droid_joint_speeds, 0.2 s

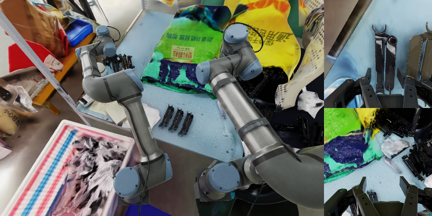R joints -76 -78 -106 -76 79 54, 478 -279 311, 21 -15 -97, -66 -75 -3, 71. L joints -70 -147 -46 -76 91 5, 835 380 44, 1 1 -100, 25 -97 0, 56. Camera -120 48 1013, 51 -1 -86, -4 -100 -2

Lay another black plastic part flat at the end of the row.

[0.00, 0.00, 0.00, 0.00, 0.00, 0.00, 0.20, 0.00, -0.03, -0.05, 0.08, 0.00, 0.00, 0.35]
